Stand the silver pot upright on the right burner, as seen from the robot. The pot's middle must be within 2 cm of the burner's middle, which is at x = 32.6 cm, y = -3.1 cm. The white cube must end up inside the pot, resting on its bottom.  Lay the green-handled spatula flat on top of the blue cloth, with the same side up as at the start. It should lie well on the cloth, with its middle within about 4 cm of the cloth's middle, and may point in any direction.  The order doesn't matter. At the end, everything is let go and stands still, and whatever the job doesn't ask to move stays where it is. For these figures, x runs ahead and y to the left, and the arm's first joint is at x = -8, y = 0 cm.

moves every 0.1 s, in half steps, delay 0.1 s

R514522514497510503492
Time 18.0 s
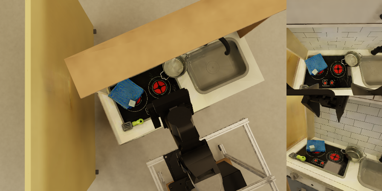C587 R518701257472569567592499539074

R528546528492518506492
R535560535490522507500
R538584538484526507492
R534594537480526508486
R535594541480528511500
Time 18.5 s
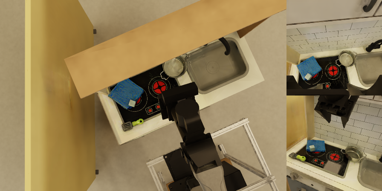C587 R524707262479569569596502528052

R525574531484522510505
R525572531487524510487
R527574533487524513489
R535586538484528513500
R531580528484524510500
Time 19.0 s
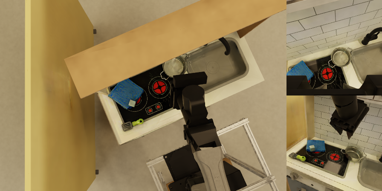C587 R531718270486573567599508512040

R527580527484524510486
R527576530486524511489
R533582535486528511500
R531574528487524510505
R521562527490518507500
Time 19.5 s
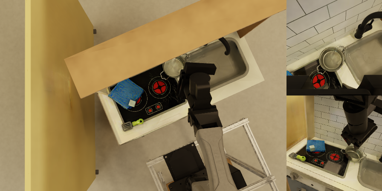C587 R538731277492577563599513496031

R511550528494512506500
R510546530496508504500
R510540530496508504500
R508530528497506503500
R506522525499506504500
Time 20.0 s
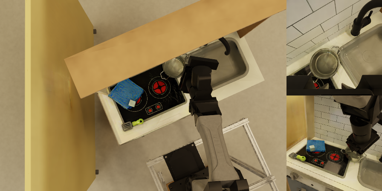C587 R540739282495579561598515489030

R506522520499504504500
R506524514497504503500
R504528513494504503500
R504528513494504503500
R503524511494504503500
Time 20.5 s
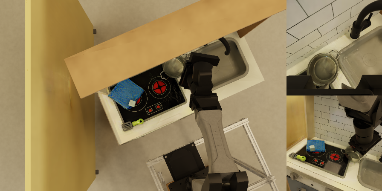C587 R541741286495579561598515488030

R503520506496504504500
R501518501496504504500
R501516499
R500518497
R500518497
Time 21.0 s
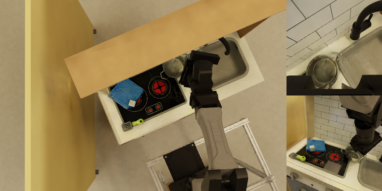C587 R542742287495579561598515488030

R500516497
R500512497
R500506497
hold
hold
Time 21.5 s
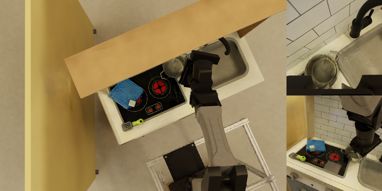C587 R542744287495580560598517486030

hold
R501518513
R504536527
R507546538
R507544541
R504526541
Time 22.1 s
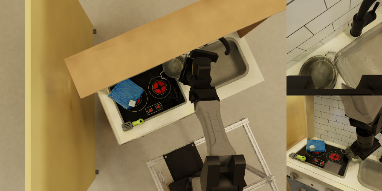C587 R542750289495582558597517485030

R503514540508496497500
R501504535508496497500
R501504527506496497500
R501502518
R501500513
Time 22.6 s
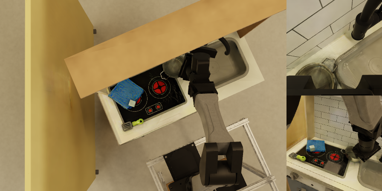C587 R543755294495581558597517485030

R503498508
R503498508
R501498507503498497470
R501498507503498497470
R501498504503498497484
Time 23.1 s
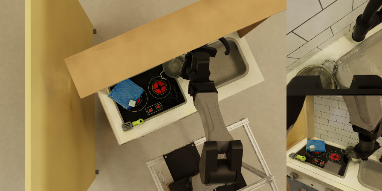C587 R543755295495581559597517485016

hold
hold
hold
R499472487
R496444476
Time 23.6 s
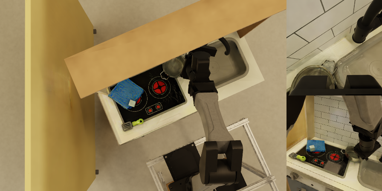C587 R543755296495580560598516486004

R496444476
R499450479
R499464487
R500478489
R500478492
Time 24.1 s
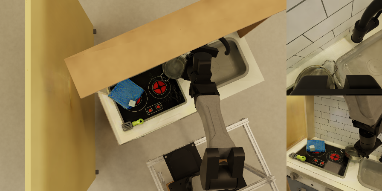C587 R543751294495580559598516486004

R500476494
R500476497
R500478500
R499486501
hold
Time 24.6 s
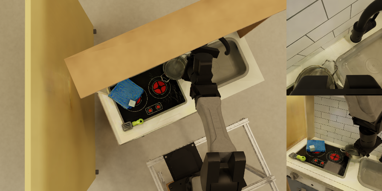C587 R543748293495580560598516486004

R499504499
R499504499
R497504500
R497504500
R497504500
R499504501
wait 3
R484504479
R469504458
R453504434
R449500426
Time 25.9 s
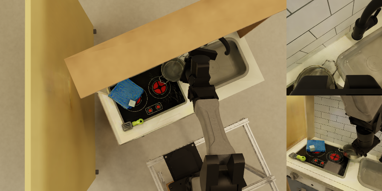C587 R540748289495581559598516486004

R459492442
R469496458507504501497
R479502467507506501497
R483508472504506501497
R489508477
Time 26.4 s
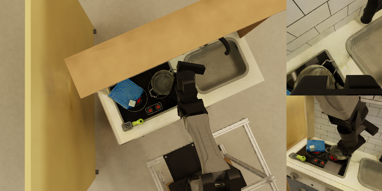C587 R531749277494581558598516487004

R493510487504504501497
R499512493506502500497
R500514497506502500497
R500516497
R499516499
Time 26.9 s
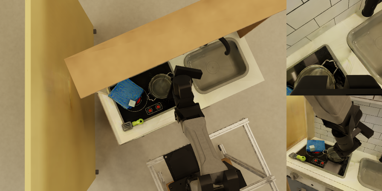C587 R530751274495581558598516486004

R497520497
R499520496
R500518494
R501516496
R503514497
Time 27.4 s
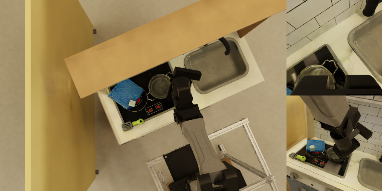C587 R529752274495580559598516486004

R504514496
R503516494
R503514494
R501510496
R503510497
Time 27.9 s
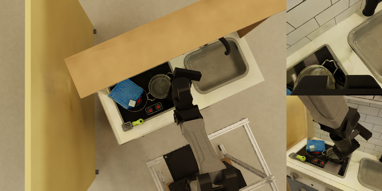C587 R529753274495580560598517486004

R503508494
R503508494
R503508492
R503508492
R503508492
R503508492
R503508492
R503506494
R503506494
R503504494
R503504494
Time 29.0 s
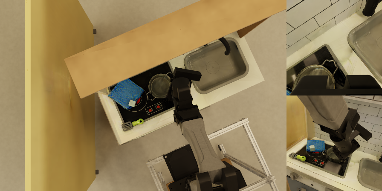C587 R529754275495579561598517486004

R501502496
R501502496
R501502496
R501502496
R501502496
R501502496
R501502496
R501502496
R501502496
R501502496499500499529
R501502496499500499529
R500500497500500500524
R496490513508500503500
R496488516508500503500
R494488517508500503500
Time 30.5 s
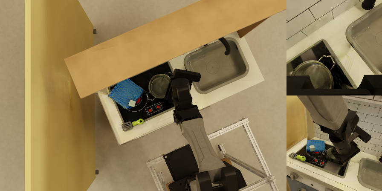C587 R530756272497582557598514485032

R494488517508500503500
R494488517508500503500
R504456513508500503500
R516424507508502500500
R499400496507504499500
R479384490507504496500
R449412483506506494505
R428448470499510493505
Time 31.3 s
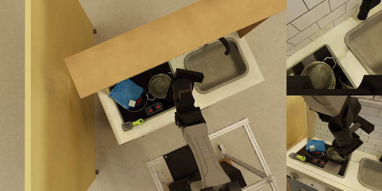C587 R529744272498580560598514485033

R425478462494514492500
R432486463493518490500
R434484473496520490500
R434486476499522490500
R432486475499522490507
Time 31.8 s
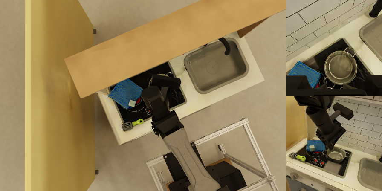C587 R513740266502581559599508485037

R432484475499522490507
R434484476499522490505
R439490479500522492500
R449496480500520492500
R460502483499520490500
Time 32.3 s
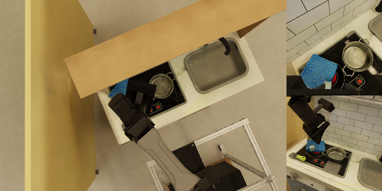C587 R495739260511581557598502479045

R469500486500518492500
R482496493501514493500
R494500497503510497500
R501506504504508499500
R501510507503506500500
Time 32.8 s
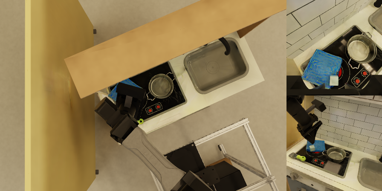C587 R489741257518581556596497473045

R501516507
R500520506
R499520507
R496520507
R496514507
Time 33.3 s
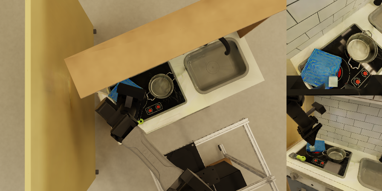C587 R490743257519581555596496473045

R496508507
R497502508
R497500508
R496500507
R497502506
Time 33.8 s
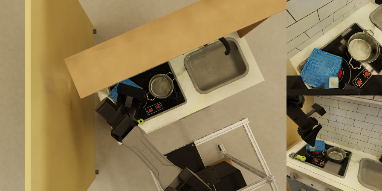C587 R490745257519581555596496473045

R499500504
hold
hold
hold
hold
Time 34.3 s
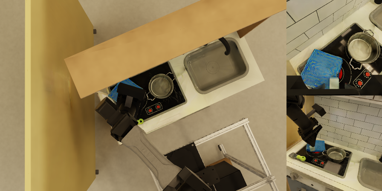C587 R490745258519581556596497471045

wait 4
R499512501
R500524503
R500534503
R506542500
R507540499
R506534500
R504524501
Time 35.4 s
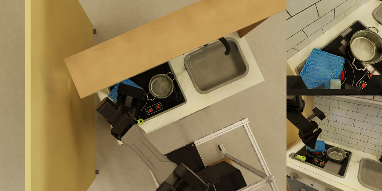C587 R489749258519580556596498471045

R507520501
R510518499
R510516496
R510516496
R508514494
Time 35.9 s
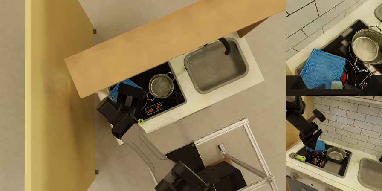C587 R489751259518580557596499471045

R508512494499500496460
R510512493499500496460
R510512493497500497469
R510512493496500496480
R508512492496498496481
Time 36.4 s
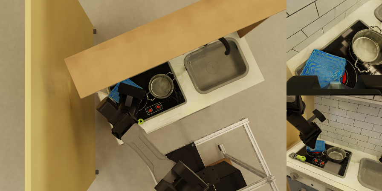C587 R489752260518580558596499471020

R508510492496498496481
R507494490
R506478486
R504452482
R503428477
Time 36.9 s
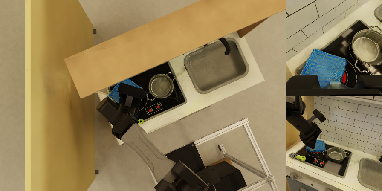C587 R489752259519580558596499471020

R503432483
R492434494503500506490
R483444503507500510490
R482452507507500510490
R480454508508500511490
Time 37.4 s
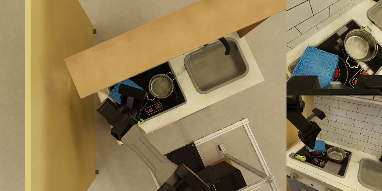C587 R492749256524581553595491471020

R476452510510500513490
R479456510508500511490
R483470508506500508490
R493488504
R500506497
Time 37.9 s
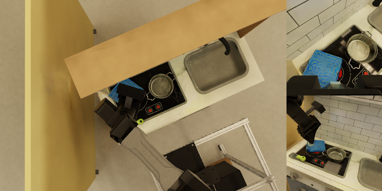C587 R489742258519580557596498471020

R504510496
R503508497
R501508496
R503508497
R501508499
R500508497
R501508499
R501508499
R501506499
R525506514499484499490
R548506531499470499490
R566502547501454499490
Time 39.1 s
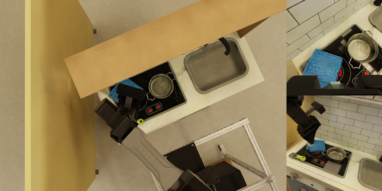C587 R489743257519581556596497472020

R566480566507446504490
R528466559511454508490
R520464559513448510490
R524472558513444507490
R521480541510454504490
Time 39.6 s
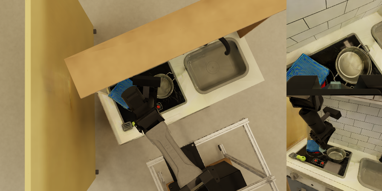C587 R504746265505583555600496496020

R538478549508454503490
R541480549508448503490
R530482538508456503490
R528498534510464501490
R516508527510470501490
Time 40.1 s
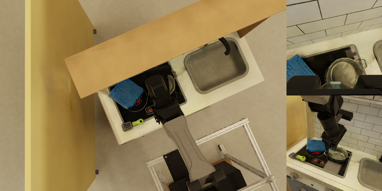C587 R514746273491583554598499518020

R510516524510474501490
R507520521507482501490
R507526518506490500490
R501526513506494500490
R499522510506496500490
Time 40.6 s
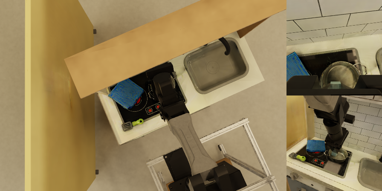C587 R516749275484582554596500529020

R500518511507496499490
R501516513507496499490
R501516513507498499490
R501514510
R501510510
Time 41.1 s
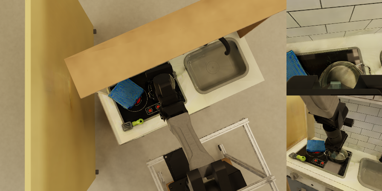C587 R516753275483582555595500530020

R503510506
R504510504
R507510501
R507510501
R507510501
